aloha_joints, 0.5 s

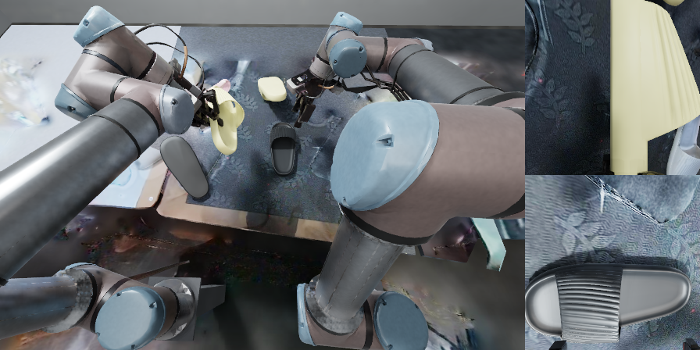R joints 86 -64 84 -94 -72 -93, 596 -102 154, -24 34 -91, -97 0 26, 88. L joints 74 -93 111 -119 -121 150, 472 140 279, 1 -54 -84, 19 -83 53, 16. Camera 78 3 764, 44 1 -90, 2 -100 0
[1.291, -1.622, 1.934, -2.076, -2.108, 2.618, 0.19, 1.505, -1.111, 1.464, -1.641, -1.251, -1.627, 1.00]

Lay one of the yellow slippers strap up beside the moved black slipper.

[1.290, -1.621, 1.929, -2.071, -2.107, 2.619, 0.00, 1.522, -1.073, 1.353, -1.460, -1.117, -1.760, 1.00]
